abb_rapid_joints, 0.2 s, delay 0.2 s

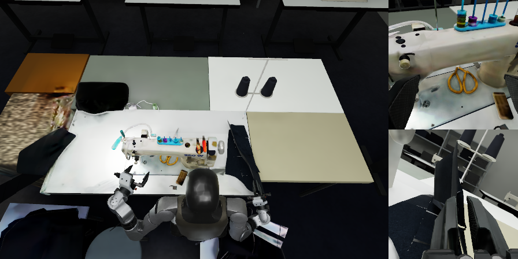R joints 15 -4 -46 20 36 -61 75, 153 -284 126, 94 20 27, 6 -89 46, 9. L joints 19 42 93 -41 -47 73 -72, 161 284 260, 90 -35 -27, -35 -93 3, 82. Camera -112 42 1145, 49 0 -87, 2 -100 2
T_ROB_R: MoveAbsJ [14.9,-4.3,-46.1,20.3,35.6,-61.3,75.5], vmax, fine, tool0;
T_ROB_R: g_MoveTo 9.3;
T_ROB_L: MoveAbsJ [19.3,41.9,93.2,-41.2,-46.6,72.8,-72.0], vmax, fine, tool0;
T_ROB_L: g_MoveTo 82.2;

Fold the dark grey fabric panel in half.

T_ROB_R: MoveAbsJ [12.3,-3.2,-47.4,27.2,29.7,-72.2,78.2], vmax, fine, tool0;
T_ROB_R: g_MoveTo 0.0;
